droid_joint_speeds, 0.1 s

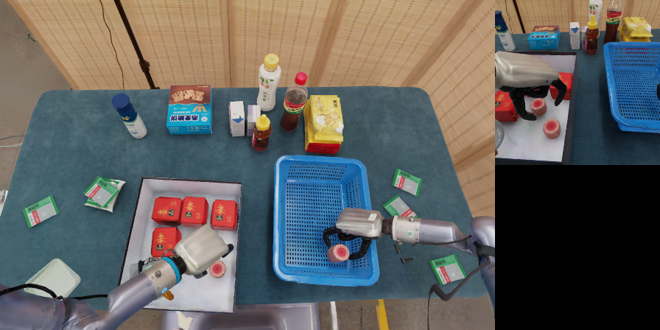R joints 16 -90 77 -41 -47 -78 -78, 279 -294 57, -65 45 -61, 63 77 -11, 53, tips -20 86 121, -36 131 136, -34 80 85, -48 80 71, -62 79 58. L joints -80 -75 13 -119 50 55 32, 281 36 98, -21 -12 -97, 55 -83 -2, 48, tips -6 87 124, 8 128 142, 19 78 94, 34 77 79, 51 79 68. Camera 199 -22 831, 41 -7 -91, -12 -99 2

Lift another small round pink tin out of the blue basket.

[0.00, 0.00, 0.00, 0.00, 0.00, -0.01, 0.00, 0.85, 0.014, 0.023, -0.034, 0.002, -0.058, -0.007, 0.000, 0.000, 0.000, 0.000, 0.000, 0.000, 0.000, 0.000, 0.000, -0.26, 0.14, -0.10, -0.42, -0.79, 0.23, 0.41, 0.44, 0.001, -0.010, 0.013, 0.000, 0.016, 0.002, 0.000, 0.000, 0.000, 0.000, 0.000, 0.000, 0.000, 0.000, 0.000]
